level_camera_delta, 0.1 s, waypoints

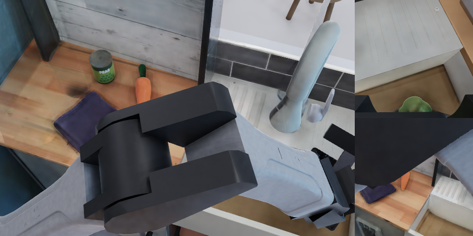R 237 682 232, 33 80 50, 81 3 -59, 43. Camera 766, 0 86 51, 100 0 0

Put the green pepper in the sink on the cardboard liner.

R500516503496499500490
